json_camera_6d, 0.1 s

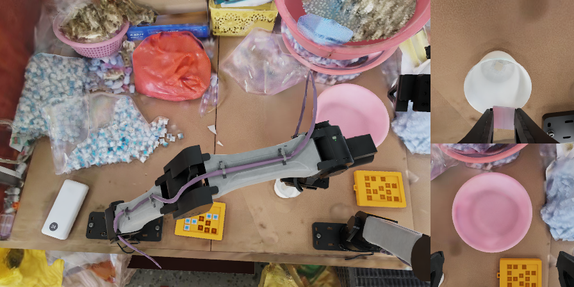R 411 -100 605, 2 -15 99, 100 4 -2, 90. L 200 86 725, 4 31 95, 98 15 -9, 15. Camera 842, 0 -32 -95
{"right": {"position": [0.411, -0.100, 0.605], "rotation": [0.034, -0.988, -0.151, 0.999, 0.037, -0.016], "gripper": 0.090}, "left": {"position": [0.200, 0.086, 0.725], "rotation": [0.170, -0.940, 0.296, 0.985, 0.151, -0.085], "gripper": 0.015}}

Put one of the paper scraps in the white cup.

{"right": {"position": [0.411, -0.100, 0.605], "rotation": [0.033, -0.988, -0.151, 0.999, 0.036, -0.016], "gripper": 0.090}, "left": {"position": [0.197, 0.095, 0.752], "rotation": [0.167, -0.935, 0.314, 0.986, 0.159, -0.049], "gripper": 0.011}}
